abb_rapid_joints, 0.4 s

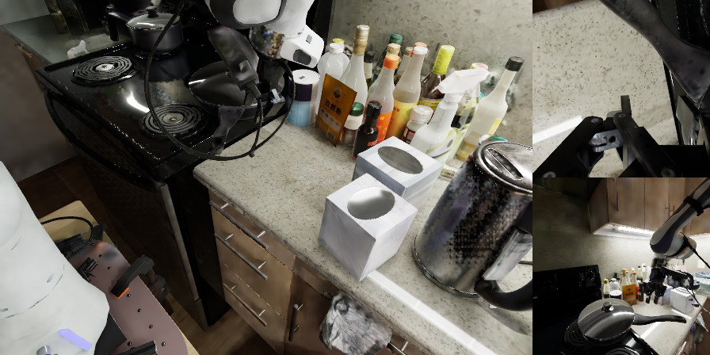R joints 5 -1 -4 -137 27 134 -4, 492 63 162, 0 33 -94, 25 91 32, 48. Camera 73 -393 534, 52 52 -68, 71 -71 0
MoveAbsJ [4.7,-0.6,-4.4,-136.5,27.0,134.1,-3.6], vmax, fine, tool0;
g_MoveTo 48.0;

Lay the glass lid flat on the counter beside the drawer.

MoveAbsJ [13.1,8.0,1.6,-118.7,11.4,129.7,26.8], vmax, fine, tool0;
g_MoveTo 69.9;
